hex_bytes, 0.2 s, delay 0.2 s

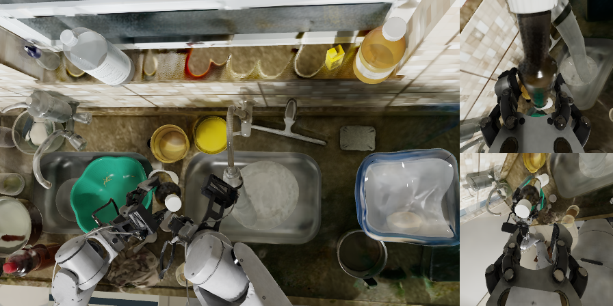R -241 891 -69, -48 85 22, 70 52 -49, 59. L -325 1020 0, 67 38 64, 47 44 -76, 69. Camera 1290, -16 98 9, 99 16 0

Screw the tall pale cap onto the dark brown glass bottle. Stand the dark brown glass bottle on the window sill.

79195B8787A97977178178286BB8A77C6826723C0B
